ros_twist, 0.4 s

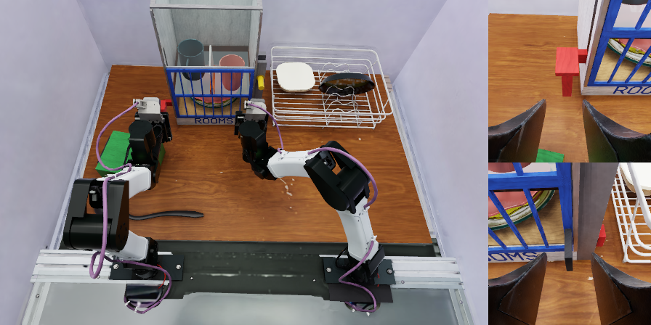R 468 21 98, 99 3 -13, 3 -100 -2, 49. L 421 305 129, 98 3 -18, 3 -100 0, 39. Camera -168 68 934, 49 -3 -87, 1 -100 5

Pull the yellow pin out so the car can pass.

right_twist: {linear: {x: -0.048, y: -0.032, z: 0.230}, angular: {x: -0.02, y: -0.18, z: 0.08}}
right_gripper: {position: 0.050}
left_twist: {linear: {x: 0.054, y: 0.001, z: -0.040}, angular: {x: 0.00, y: -0.02, z: 0.00}}
left_gripper: {position: 0.040}
